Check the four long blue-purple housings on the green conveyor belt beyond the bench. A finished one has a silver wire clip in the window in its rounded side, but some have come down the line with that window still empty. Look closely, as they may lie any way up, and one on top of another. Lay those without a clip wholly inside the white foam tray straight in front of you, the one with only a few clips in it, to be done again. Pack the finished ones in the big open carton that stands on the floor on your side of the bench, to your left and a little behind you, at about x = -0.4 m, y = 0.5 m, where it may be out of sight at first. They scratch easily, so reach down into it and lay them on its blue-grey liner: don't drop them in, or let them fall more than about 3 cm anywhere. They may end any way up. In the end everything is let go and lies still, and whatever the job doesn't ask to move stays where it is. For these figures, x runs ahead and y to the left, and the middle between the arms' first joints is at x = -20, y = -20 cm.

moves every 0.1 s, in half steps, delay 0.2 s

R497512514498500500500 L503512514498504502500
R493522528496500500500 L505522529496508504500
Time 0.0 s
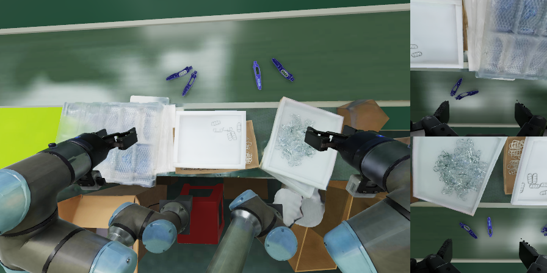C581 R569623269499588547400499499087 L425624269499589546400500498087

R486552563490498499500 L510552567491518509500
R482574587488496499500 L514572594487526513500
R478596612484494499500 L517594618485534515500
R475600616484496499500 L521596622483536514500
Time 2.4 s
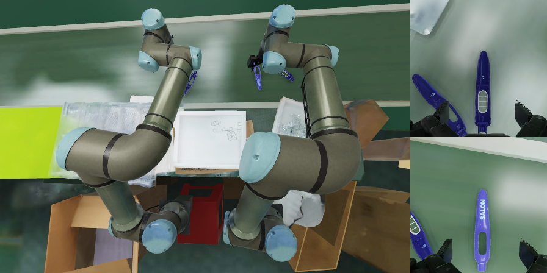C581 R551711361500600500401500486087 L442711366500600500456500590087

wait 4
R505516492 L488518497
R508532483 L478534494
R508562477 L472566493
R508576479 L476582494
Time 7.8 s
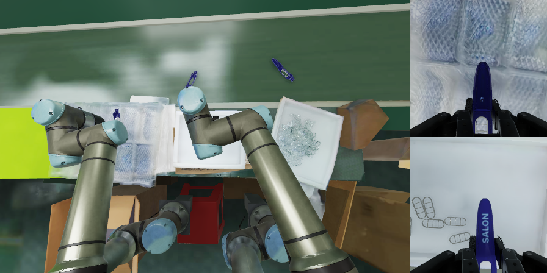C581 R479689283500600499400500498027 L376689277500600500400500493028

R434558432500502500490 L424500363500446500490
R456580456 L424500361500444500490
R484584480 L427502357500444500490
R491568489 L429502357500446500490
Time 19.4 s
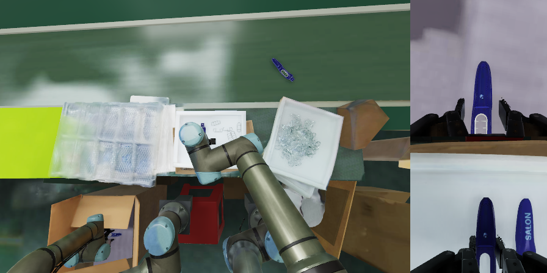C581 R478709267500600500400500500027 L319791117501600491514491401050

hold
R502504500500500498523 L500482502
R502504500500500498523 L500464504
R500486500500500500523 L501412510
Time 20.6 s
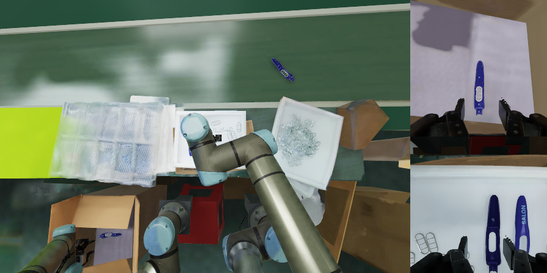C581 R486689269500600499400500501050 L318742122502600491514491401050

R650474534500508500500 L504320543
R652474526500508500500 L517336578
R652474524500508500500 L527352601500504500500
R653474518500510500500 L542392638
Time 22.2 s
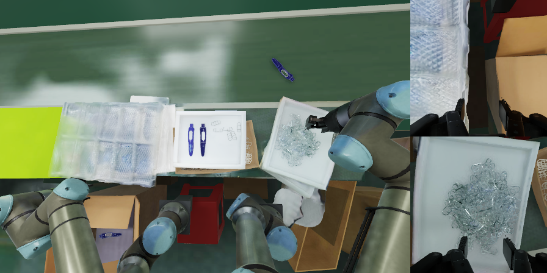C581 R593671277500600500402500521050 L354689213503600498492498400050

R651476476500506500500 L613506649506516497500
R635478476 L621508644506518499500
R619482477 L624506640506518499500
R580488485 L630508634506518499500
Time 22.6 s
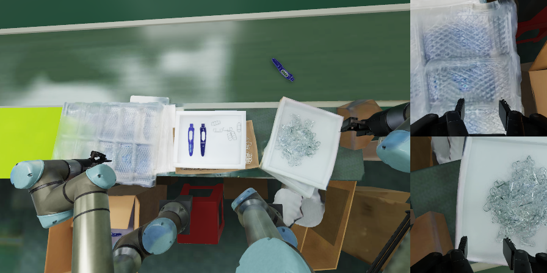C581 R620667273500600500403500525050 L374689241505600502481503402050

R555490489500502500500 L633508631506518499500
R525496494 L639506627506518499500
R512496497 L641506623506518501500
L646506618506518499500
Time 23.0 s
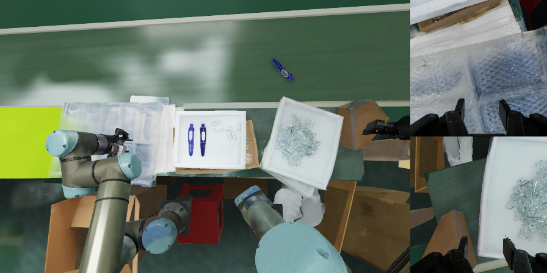C581 R634665271500600500403500526050 L397691265506600505470507405050

L648508616506518501500
L653508608506518499500
L655510605508516501500
L660510597508518501500
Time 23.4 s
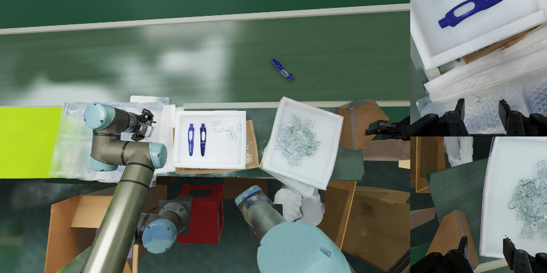C581 R635664271500600500404500526050 L423691286507599508460510409050

L662510595508516501500
L664508591506518501500
L665510589506516501500
L667510587506518501500
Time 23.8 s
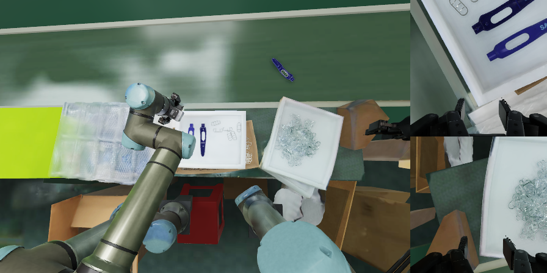C581 R635664271500600500404500526050 L452693304508599512451515414050

L667512585508518501500
L667510585508518501500
L667510585508518503500
L667510585506516503500
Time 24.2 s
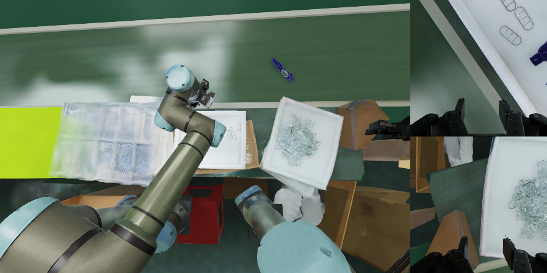C581 R635664271500600500404500526050 L478694318509598515443518420050

L667512585506518503500
L667514585506516501500
L667514585508516501500
L667514583506514503500
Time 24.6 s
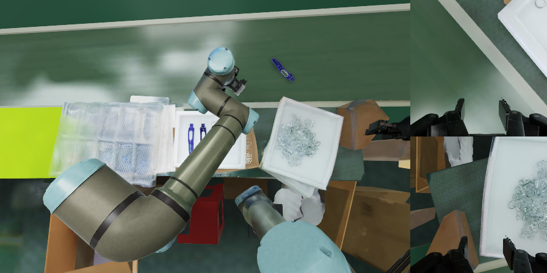C581 R635664271500600500404500526050 L511695335510598519433521428050

L665514583506514503500
L665514583504512502500
L665516583504510502500
L663526583502508502500
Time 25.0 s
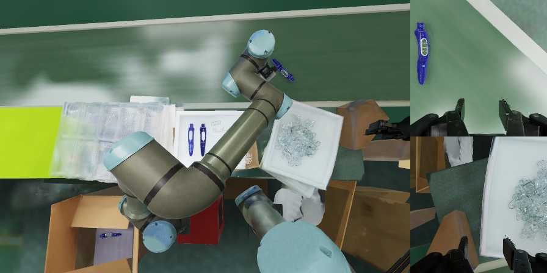C581 R635664271500600500404500526050 L541697351511597522427523436050

L659536583502506502500
L628554570
L603564558
L555564535
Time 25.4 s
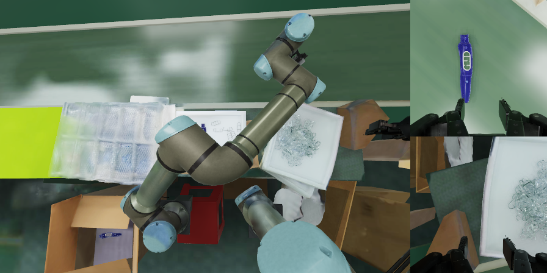C581 R635664271500600500404500526050 L570700366512596524424524440050

L532552521
L506532505
L504516502
L500506500
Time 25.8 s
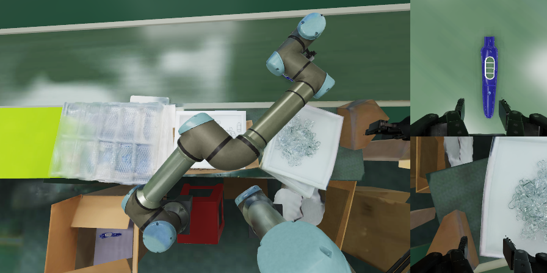C581 R635664271500600500404500526050 L580709372511596524424524440050

L500504500
L500506498
L500506498
L500506498
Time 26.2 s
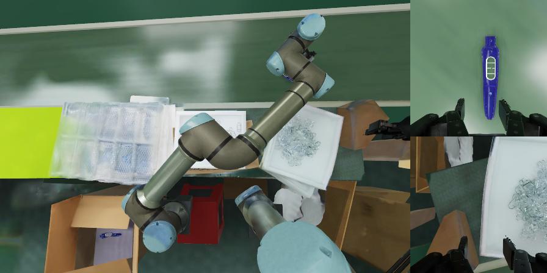C581 R635664271500600500404500526050 L581710373511596524424524440050

hold
hold
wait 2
L500518498498500500538
L500534498496500500538
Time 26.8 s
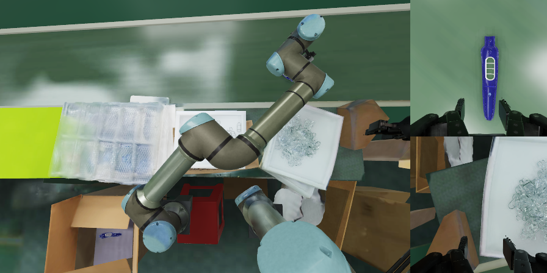C581 R635664271500600500404500526050 L581710372511597524424524440050

L500560496494498501537
L498576498492498503525
L496564500494498501511
L498548500
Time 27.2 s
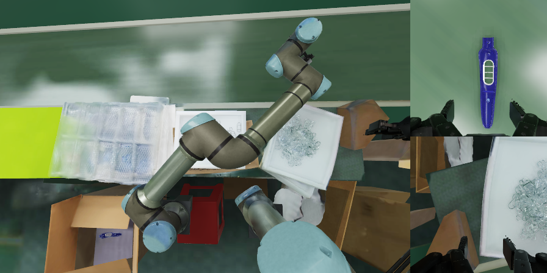C581 R635664271500600500404500526050 L581717372511597521424522439082

L496524502
L498508502
L498506500
L498504500
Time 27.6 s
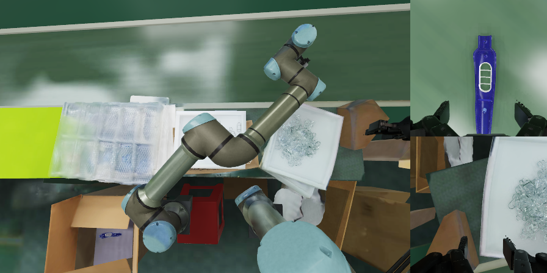C581 R635664271500600500404500526050 L581724372511597520424521438087

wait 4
L498504502
hold
hold
hold
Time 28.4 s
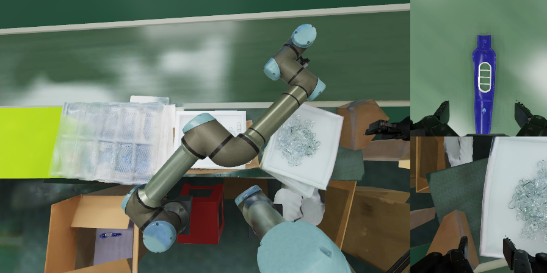C581 R635664271500600500404500526050 L581724372511598520424521438087

hold
L498514500500500500460
L498528498500500500460
L498526498502500500460
L500512500500500500460
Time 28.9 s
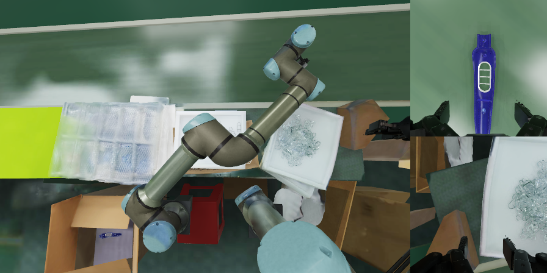C581 R635664271500600500404500526050 L581724372510598519424521438087

L500500500500500500460
L504494500500500500460
L500502498500500502468
L500502498500500502471
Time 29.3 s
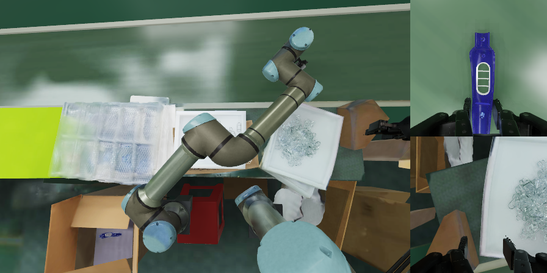C581 R635664271500600500404500526050 L581727372511597520424521438032

L500502498500500500471
L502502498500500500471
hold
hold
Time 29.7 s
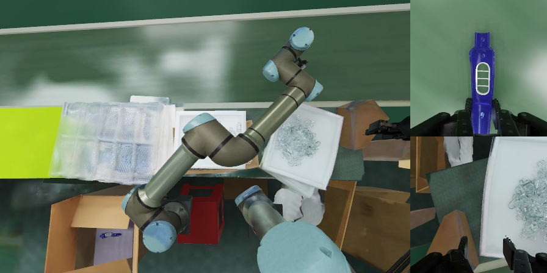C581 R635664271500600500404500526050 L580727372510597520424521438028

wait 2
L498484496
L497466494
L491418485
L488378483
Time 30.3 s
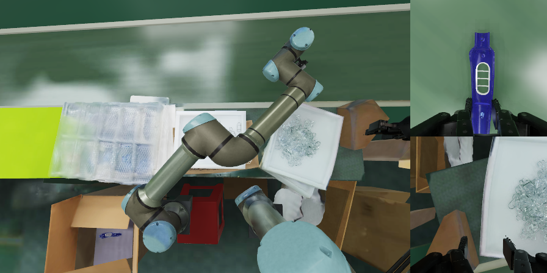C581 R635664271500600500404500526050 L581727372510598520424520438028

L468354471
L453354464
L420374449500496498490
L399390445500494498490
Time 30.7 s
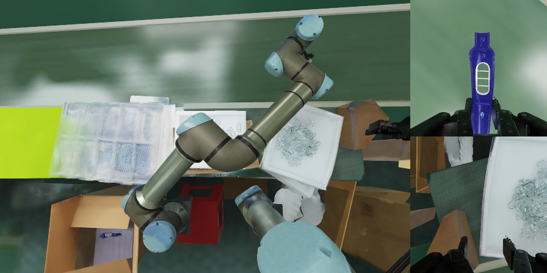C581 R635664271500600500404500526050 L577708367510598519424520438028

L375428434500492498490
L367452434500492500490
L358478429500490498490
L358486431498490498490
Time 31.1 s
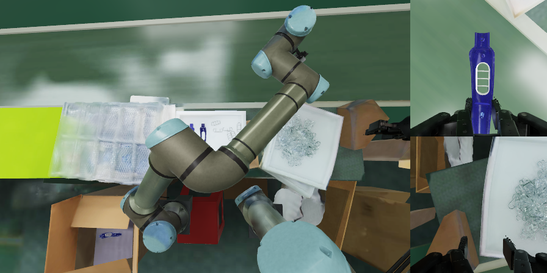C581 R635664271500600500404500526050 L559691357509598519426520435028

L358492431498488498490
L358492431498488500490
L358492431500486500490
L358492431500486500490
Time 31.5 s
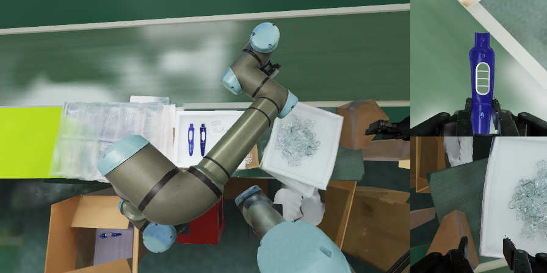C581 R635664271500600500404500526050 L533690344508598518431519430028

L358492431498484498490
L356492431498484498490
L356494431498484498490
L358494431500486500490
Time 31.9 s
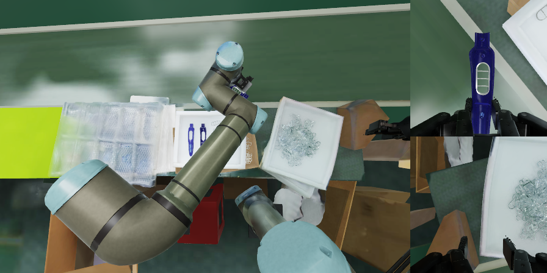C581 R635664271500600500404500526050 L508690331507598518437518424028

L358494431498486500490
L358494429498486500490
L358496429498484500490
L358496429500484500490
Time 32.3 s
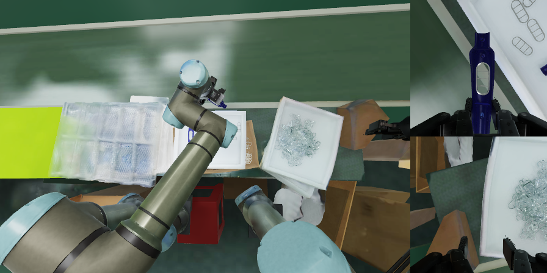C581 R635664271500600500404500526050 L485689320505598517443517419028

L358496431500484500490
L358496429500486498490
L360496427498486498490
L360496423498486500490
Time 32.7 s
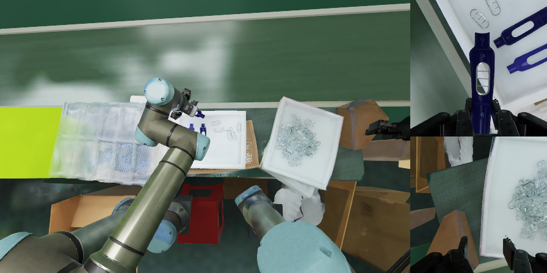C581 R635664271500600500404500526050 L457689305503599516453516413028

L363498419498484500490
L365498413500484500490
L368498410500484500490
L370498408498486500490
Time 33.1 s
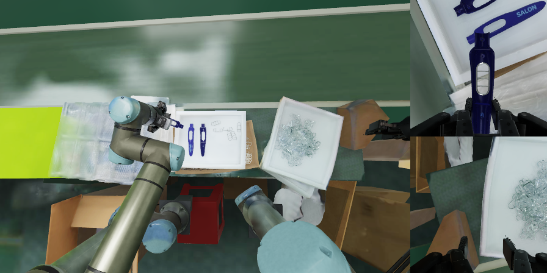C581 R635664271500600500404500526050 L432689291502599515461515409028

L372500404498486500490
L375500400498486500490
L379500395500484502490
L381500393500484502490
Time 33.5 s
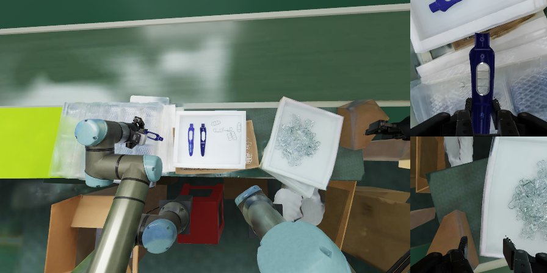C581 R635664271500600500404500526050 L411689277501599514468514406028

L386502389500484500490
L388502385500486500490
L394502382498486500490
L397502378498486502490
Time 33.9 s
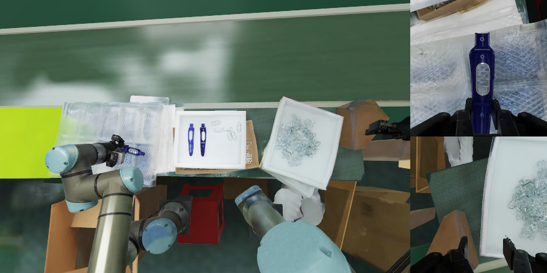C581 R635664271500600500404500526050 L390690258499599513477513403028

L401502375498484500490
L403502371500484500490
L409502369500486500490
L411502369500486502490
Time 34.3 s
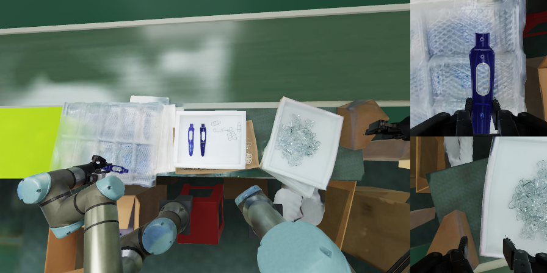C581 R635664271500600500404500526050 L369690233498599512487512401028

L416502366500486502490
L418502364500484502490
L424502361500484502490
L427502359500484502490
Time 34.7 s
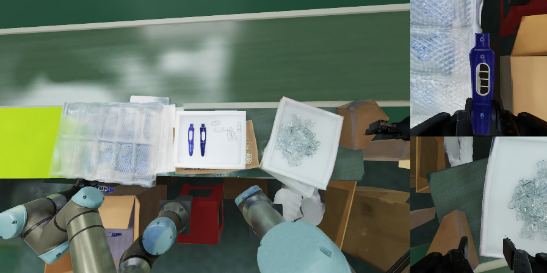C581 R635664271500600500404500526050 L354691209496599511496511401028

L431502355500486502490
L433502355500488500490
L439504354500490500490
L443504352500490500490
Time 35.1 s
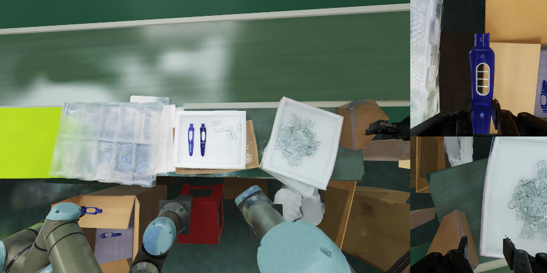C581 R635664271500600500404500526050 L341692184495599510505511401028

L450504349500492502490
L450502349500492502490
L451504349
L450504349500494502490
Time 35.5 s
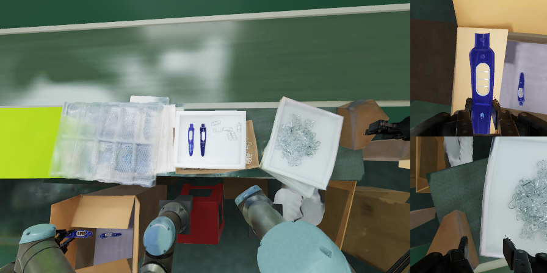C581 R635664271500600500404500526050 L332693161495599510511510401028

L456504363
L463502378
L475502417
L483500442
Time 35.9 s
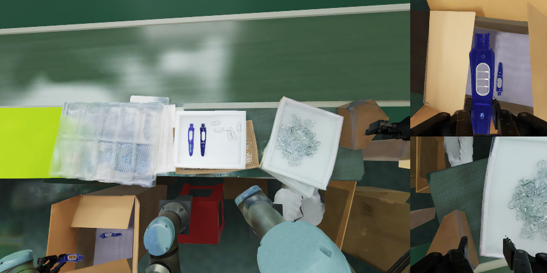C581 R635664271500600500404500526050 L323694132493599510514510402028

L492500475
L495498488
hold
hold
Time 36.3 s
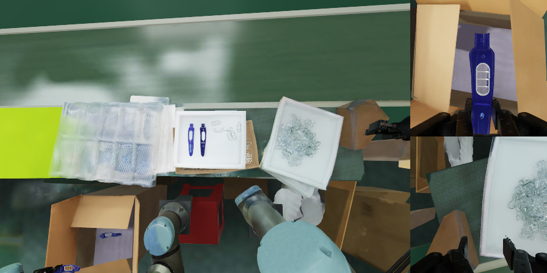C581 R635664271500600500404500526050 L320695122493599510514510402028

hold
L498512500
L498528502
L495572508
L495604512
L493636515
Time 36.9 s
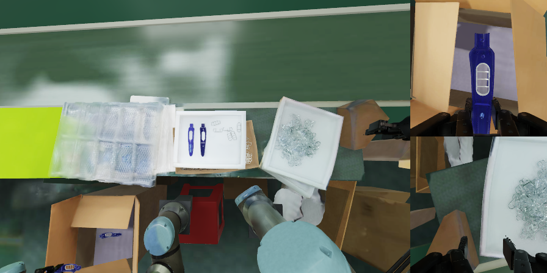C581 R635664271500600500404500526050 L319696122493599509514510402028

L493644515
L493650515
L493650515
L493648515
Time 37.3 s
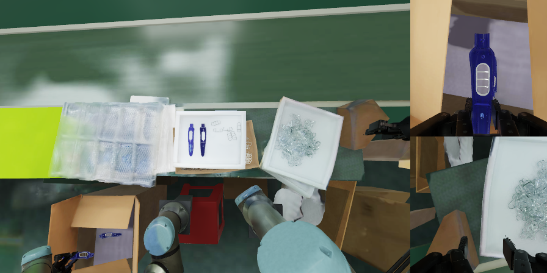C581 R635664271500600500404500526050 L317721125493599510514511402028

L492650517
L493650515
L493650515
L493646515
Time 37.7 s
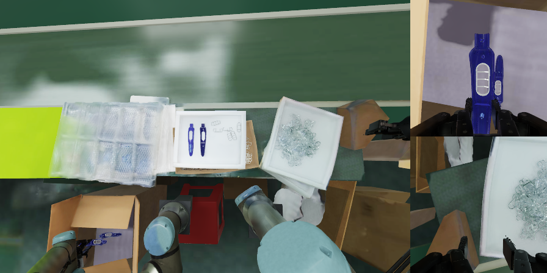C581 R635664271500600500404500526050 L316747127493599510514511402028

L491644515
L493624513
L495608512
L495574508
